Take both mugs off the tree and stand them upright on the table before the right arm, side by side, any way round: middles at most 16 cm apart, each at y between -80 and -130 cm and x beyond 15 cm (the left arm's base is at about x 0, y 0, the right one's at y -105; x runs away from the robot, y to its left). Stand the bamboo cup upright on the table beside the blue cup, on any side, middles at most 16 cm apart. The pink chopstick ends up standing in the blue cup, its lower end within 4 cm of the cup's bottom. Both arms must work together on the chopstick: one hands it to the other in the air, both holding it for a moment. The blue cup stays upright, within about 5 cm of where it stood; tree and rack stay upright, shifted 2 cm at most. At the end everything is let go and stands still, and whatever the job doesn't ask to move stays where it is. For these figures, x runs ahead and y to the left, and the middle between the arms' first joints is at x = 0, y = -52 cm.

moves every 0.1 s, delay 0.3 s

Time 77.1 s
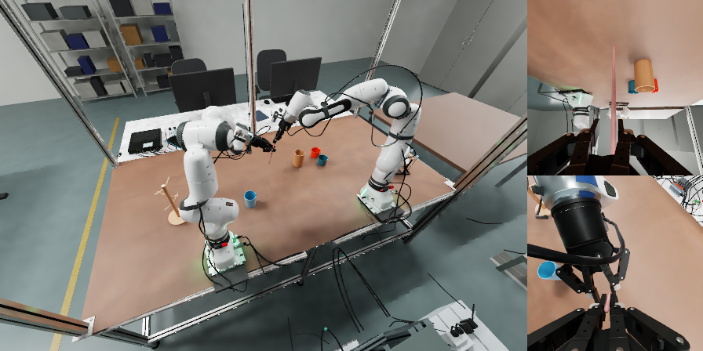C545 R517692521458591502517505598009e656607485 L519704519585551509490500599023e443607414

R500498500 L504500499499501499492
R499497499 L503499498499501499492
R498497499 L503499498
R498497499 L503499498
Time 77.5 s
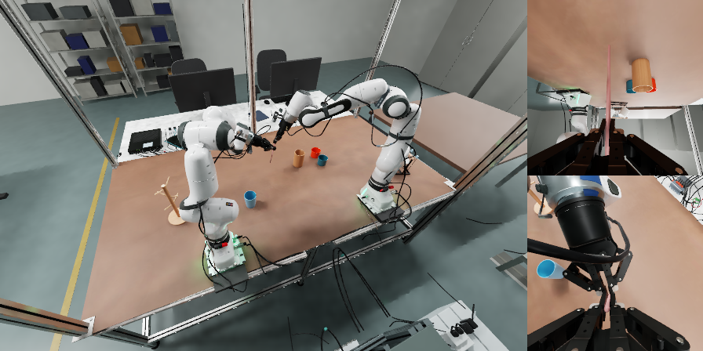C545 R518693521459591502517505598009e656607485 L520705521586551509489500599008e443608416

R498497499 L502499498
R498497499 L502499498
R498497499501500501537 L502499498
R498497499501500500537 L502500498
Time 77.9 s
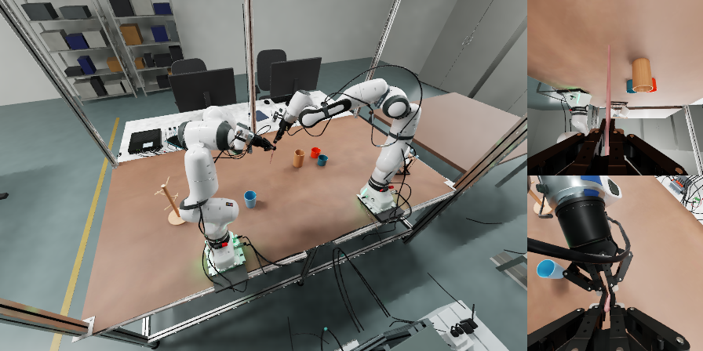C545 R518692521459591502517505598009e656607485 L520705521586551509490500599008e443608416

R498498499501500500537 L502500498
R502501500500500499526 L498501501
R509495503500500499515 L486503503
R514486503 L477504503
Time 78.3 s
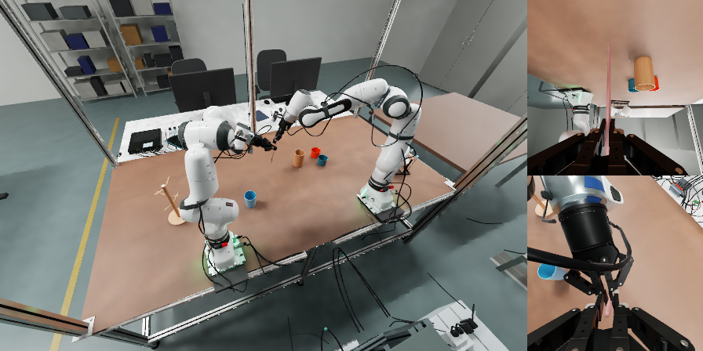C545 R516691520457590503516505599031e656606484 L523704519586550507492501600008e444608416

R522476505500501498500 L471506497501501501492
R531469505499502497500 L468507489501505501492
R537481509498503495500 L468508475502513502492
R539496513497505494500 L468508464503520503492
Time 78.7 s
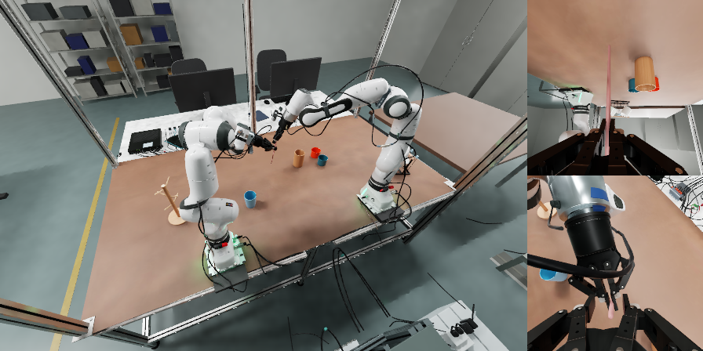C545 R517687521456590504516504599046e658606483 L520705521586550508490502599008e443608416

R539514517496506493500 L469507458503524504492
R538527519496506493500 L470506457504526504492
R537532519495507493500 L471505458504526504492
R536531518495507493500 L472504459504527504492
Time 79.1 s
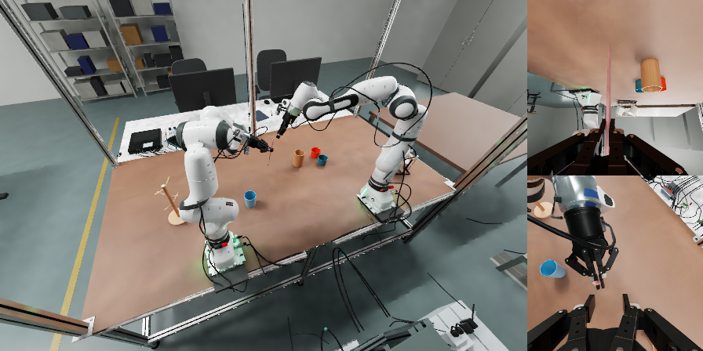C545 R525682524460592506520503598046e662604479 L514706513587549495504502600008e441608417

R536529518495508493500 L472504460504527504492
R535527517495508493500 L471505460504528504492
R535527517495508493500 L470505461504528504492
R535527517496509493500 L470506461504528503492
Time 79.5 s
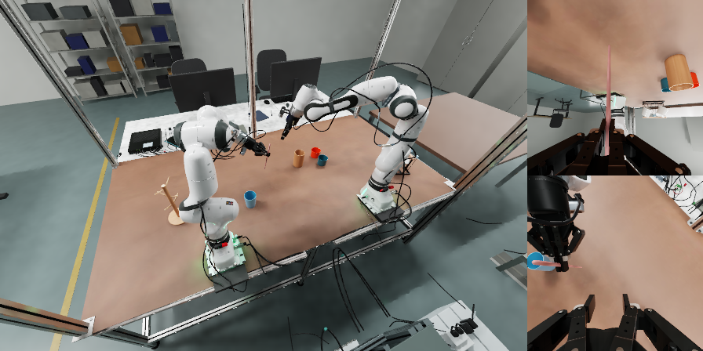C545 R532689530465594506525503597046e663604480 L509705503584550478526500597008e440608417

R535528517496509493500 L469506462504528503492
R535529517496509493500 L469506461504528503492
R535529518496508492500 L469505461503528503492
R535529519497508492500 L470504461503528503492
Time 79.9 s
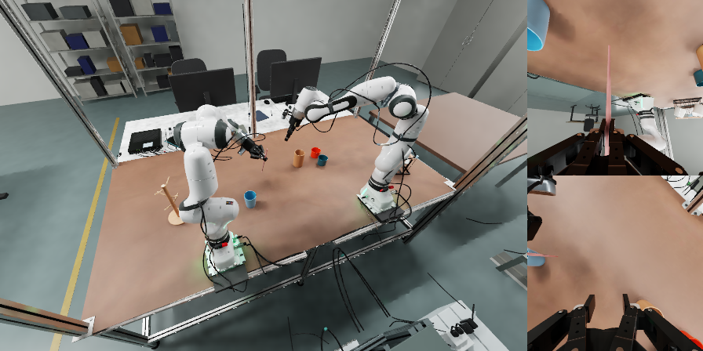C545 R541697537471596505532504595046e664604481 L503706489573553456553498585008e439609418

R534529520497508492500 L470504461503528503492
R533530521497509492500 L471504461504528503492
R533532521497509491500 L470504461504528503492
R532533521497508491500 L470504461504528503492
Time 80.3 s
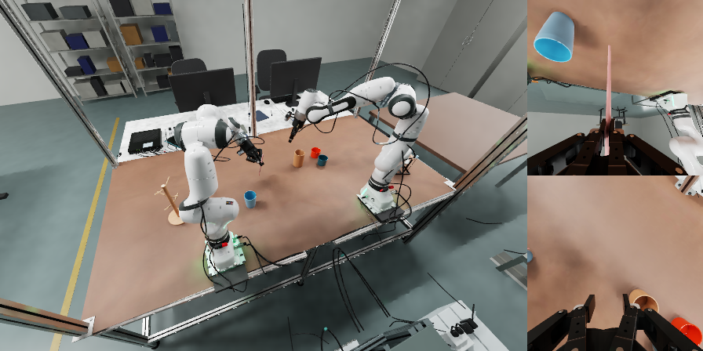C545 R549704542477597505539505592046e664604482 L497706478559554440573497568008e440609419

R531534521496508492500 L469502460504528503492
R530534521496508492500 L468501460504529503492
R530533521496508492500 L467499459505529504492
R530533521497508492500 L467498458505529504492
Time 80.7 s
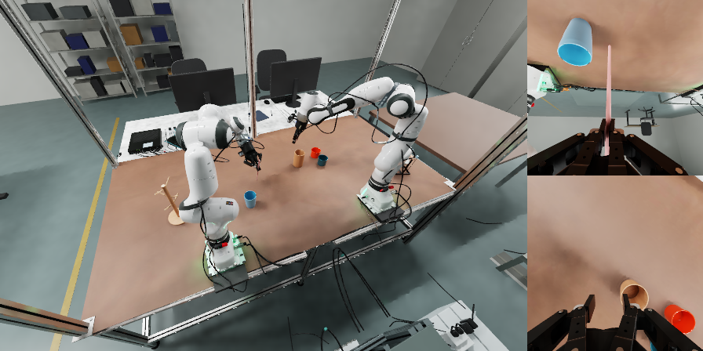C545 R558711548483598505545503589046e664604484 L491707467541555428588497548008e441609419

R530533521497508492500 L466498456505528504492
R529532519497508492500 L466498456505527503492
R523526514497506493500 L469498465505521503492
R521523512497506494500 L470498468505518502492
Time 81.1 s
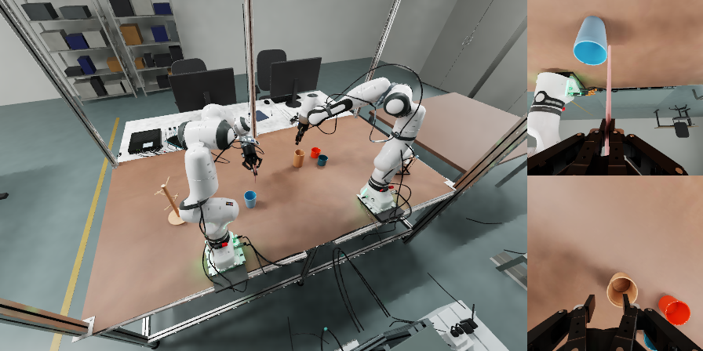C545 R565719554489599504551502586046e663605488 L486707458520557420597497523008e443608417

R519520510497505494500 L471499472504517502492
R518519510497505494500 L471499474504516503492
R517518509497504495500 L473499476504515503492
R513515508498504495500 L475499480504512503492
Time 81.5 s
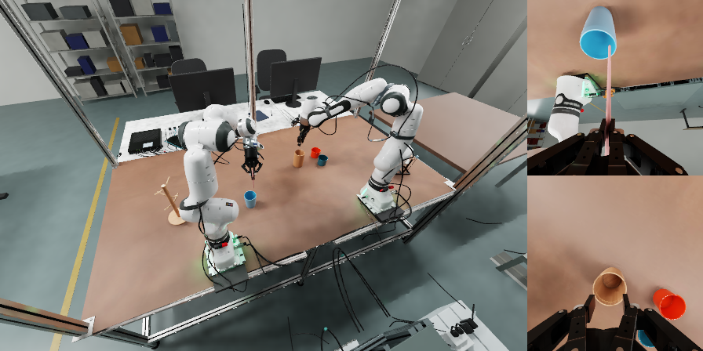C545 R571724558493600503556501583046e662606491 L483707450506559419600497505008e445606412

R512514507498503496500 L476499483503511502492
R511513506498503496500 L476499484503510502492
R511513506498503496500 L476499485503511502492
R512514507498503496500 L476499485504511503492
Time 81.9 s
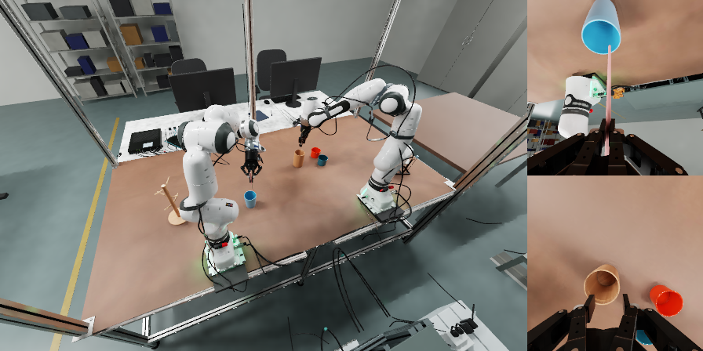C545 R574727560496600502558501582046e662607493 L481707445498559419600498496008e445605409

R512514507498503496500 L476498485504511503492
R510513505498503496500 L478498487504509503492
R508511504498503496500 L479498490503507502492
R506509502498502497500 L480498492503506502492
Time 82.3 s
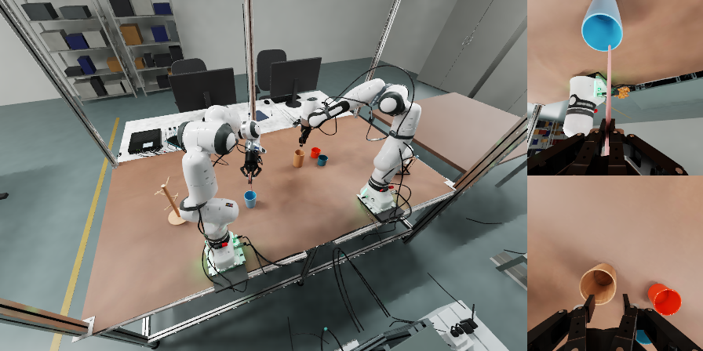C545 R575728561497600502559500581046e661607494 L479708442493559420599498490008e446605407

R505508502498502497500 L480499494503505502492
R505507502498502497500 L480499495503505502492
R505507502498502497500 L480499495503505502492
R504507503499501497500 L484498495503504501492
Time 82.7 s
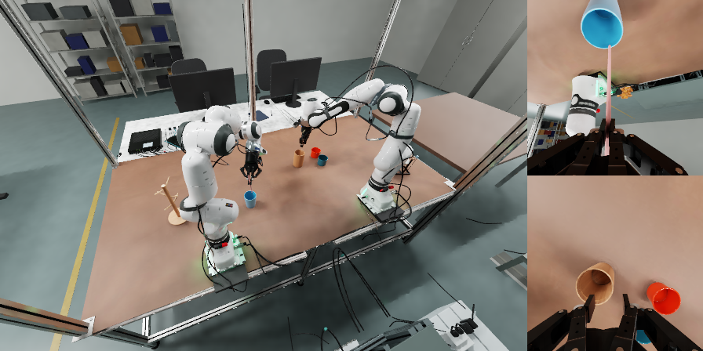C545 R576729562497600502559500580046e661607494 L479707441492560420599498488008e446604405

R501505503 L489498496502502501492
R500503502 L494499498
L498501500
L500502502
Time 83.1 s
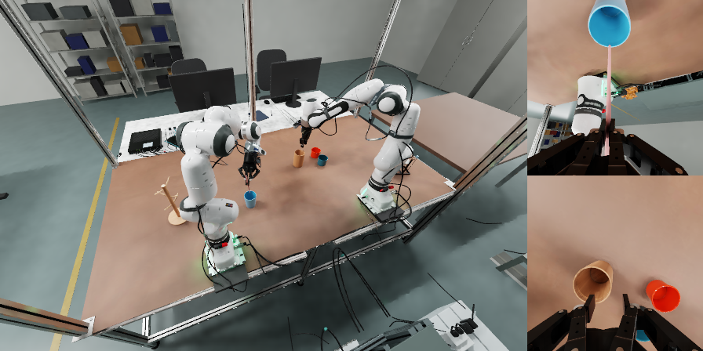C545 R577731562500600501560499580046e661608495 L475707440487561422599500484008e446603403

L501503503
L502503503
L502503503
L502503502
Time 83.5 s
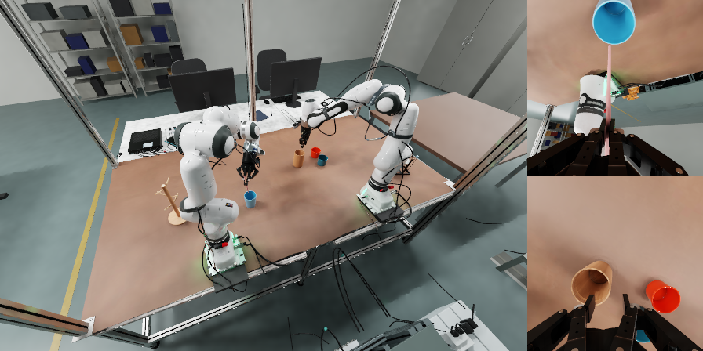C545 R577731563501600500560500580046e660609496 L473706439487562422599500484008e445603401

L502502502
L502502502
L501502502
L501501502
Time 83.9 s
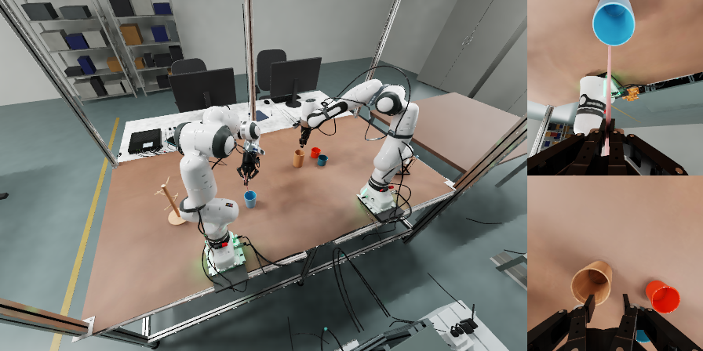C545 R577731563501600500560499580046e660609496 L474707440487562423599500484008e445603401

L501500502
L501499502
L501498502
L501498502
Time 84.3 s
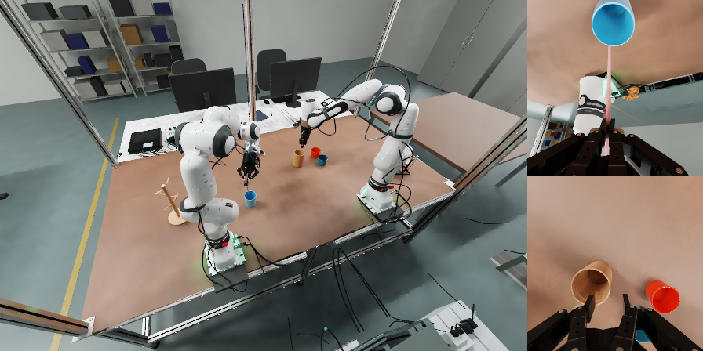C545 R577731563501600500560499580046e660609496 L474708439487561422599500484008e445603402

L501498501
hold
hold
hold
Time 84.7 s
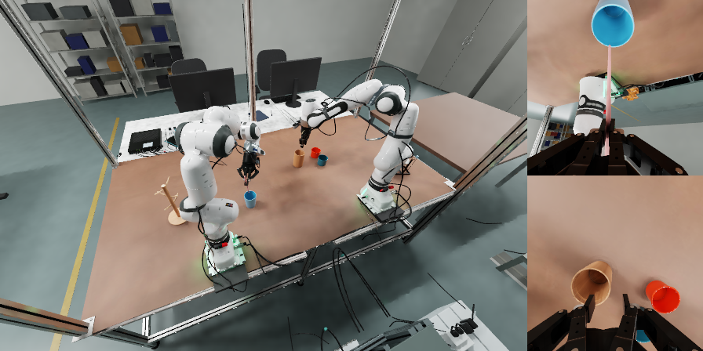C545 R577731563501600500560499580046e660608496 L474707440487562422599500484008e445603402

hold
hold
hold
hold
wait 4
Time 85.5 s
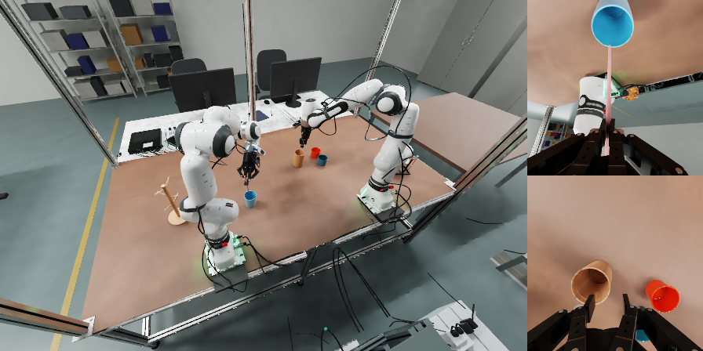C545 R577731562501600500560499580046e660608496 L474707440487561422599500484008e446603403

hold
R497508501 L501508500
R495516501 L502516499
R495527502 L502526499501500499492
R493537503 L503535499
R492544505 L501539498503500499492
R491548506 L500540498504500499492
R492543507 L499539498506501499492
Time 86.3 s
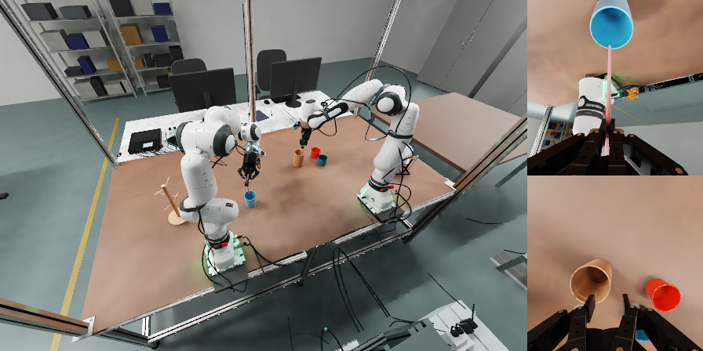C545 R578734561502600501560498580046e659609497 L475711440488561422599500484008e446604405

R492538507 L498537498507501499492
R493526507 L498536497507501499492
R493517507 L498536497507501499492
R493510507 L497537497507501499492
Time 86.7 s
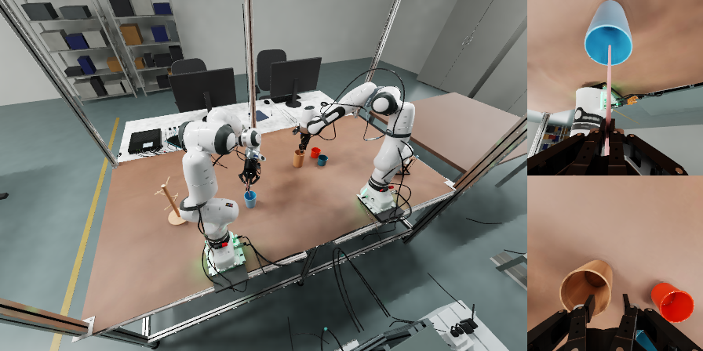C545 R578745561502600500560499580046e657611501 L475722441489564424599499484008e446605409

R493508507 L497537498507501499492
R493508507500501502460 L497534498506501499492
R493508507500501502460 L498530498505501499492
R494508506500501501460 L498520498504501499492
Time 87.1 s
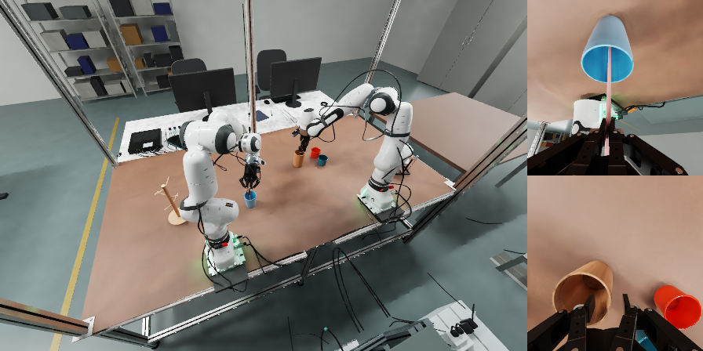C545 R578747561502600500560499580046e656613503 L475731441489567427599499485008e446606410

R495507504500500501470 L498513498503502499492
R495505503500500501485 L497507498503502500492
R498504501499500500491 L497505498503502500492
R499498501499500500491 L498504498503501500540
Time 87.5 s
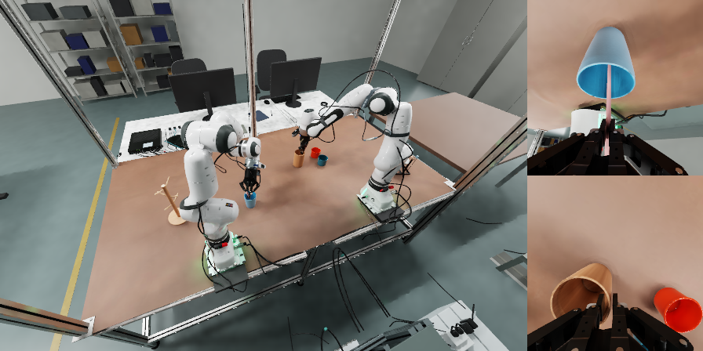C545 R577748562500600501561499580010e655613503 L476738441490569429599499485008e447607412

R499491501499500500491 L498504499503501499540
R499480500 L497503498503501499539
R500471500 L497501498502501500527
R502467498 L497498498501501500514
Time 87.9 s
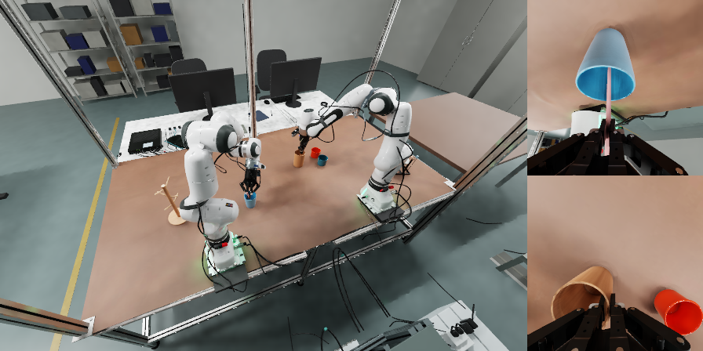C545 R576748563500600501561499580010e655613503 L476739441489570429599499484015e447607413

R503464496 L498497499
R505464493 L498496500
R506466491 L498497500
R506469489 L499498500
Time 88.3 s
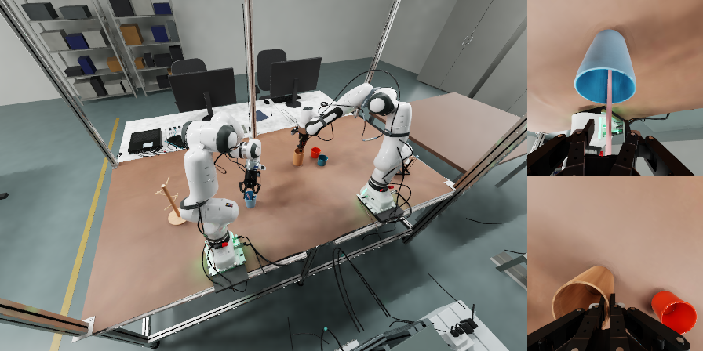C545 R575744565500600502561499579009e655613503 L475740440489571430599500483048e447607412

R505472488
R505474488
R504474488497499501492
R504474488497499501492
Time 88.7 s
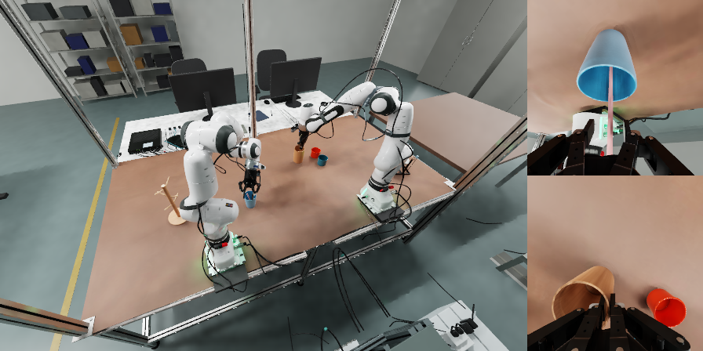C545 R575739566501600503561497579009e656612501 L475739440488572431599500483048e447606411

R504476487497498501492
R505479487497498501492
R505482487497498501492
R505484488497499500492
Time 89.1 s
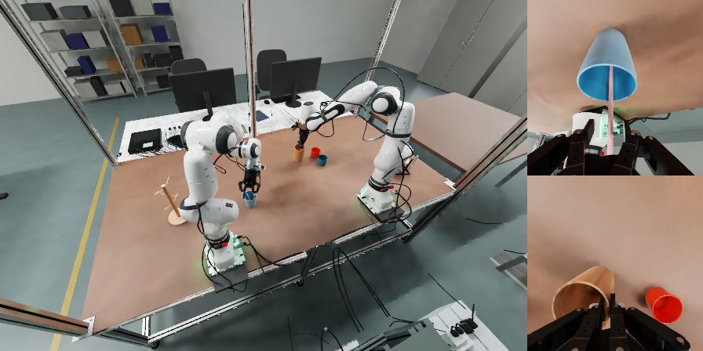C545 R575736566501600503562497579009e657611500 L475739440488572431599500483048e447606411

R505484487497499500492
R505484488497499501492
R504485490
R505489494
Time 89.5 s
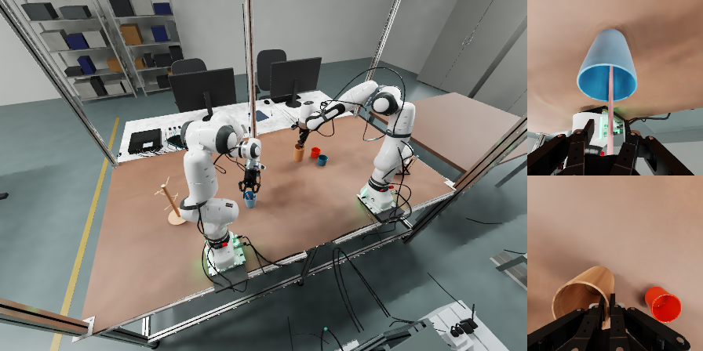C545 R575735565501600502562498579009e658610499 L475739440488572431599500483048e447606411

R506496496
R505501498
R503504499
R500504500
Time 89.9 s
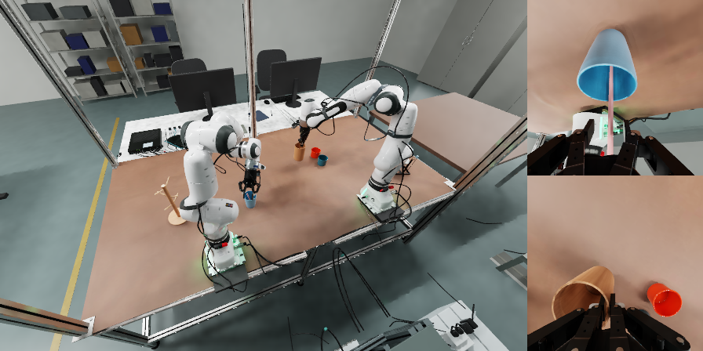C545 R575731563500600500561500580009e659609497 L475739440488572431599500483048e447606411

R498502501
R497501502
R496500502
R497500503
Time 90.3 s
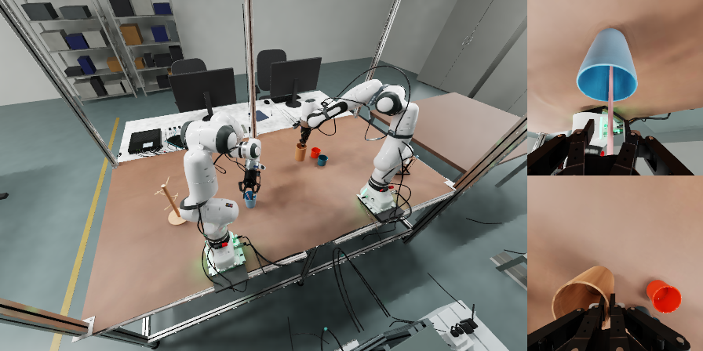C545 R577731562501600500561500579009e660609496 L475739440488571431599500483048e447606411

R497501502
R498501502
R499501501
hold
hold
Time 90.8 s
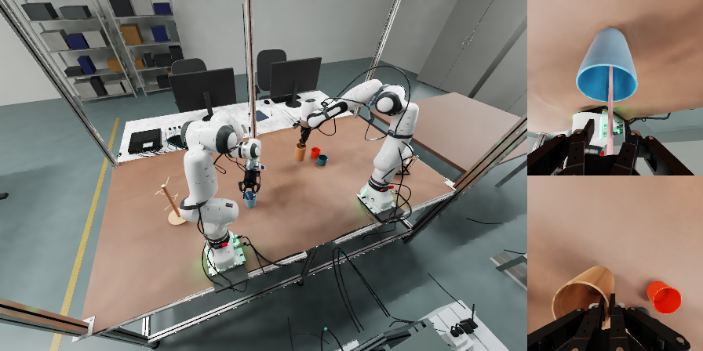C545 R576731563500600500561500579009e660609496 L475740440488571431599500483048e447606411

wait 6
R493502493500498500492 L501492507
R487502486500496500492 L502485515
R481503480500495500492 L500474523
R479503477500495500492 L497466528
R480503478500495499492 L494465527
R480502479500496499492 L485464522
